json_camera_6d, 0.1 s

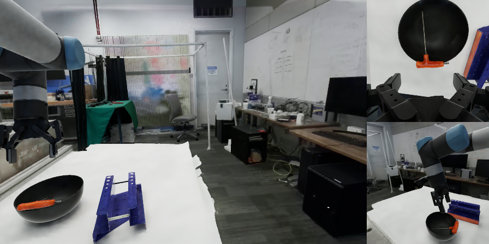R -410 99 492, 14 98 -12, 96 -10 27, 85. Camera 367, -4 -98 -21
{"arm": {"position": [-0.410, 0.099, 0.492], "rotation": [-0.255, 0.158, 0.954, 0.957, -0.102, 0.272], "gripper": 0.085}}

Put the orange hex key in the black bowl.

{"arm": {"position": [-0.410, 0.097, 0.491], "rotation": [-0.255, 0.154, 0.955, 0.957, -0.104, 0.272], "gripper": 0.085}}
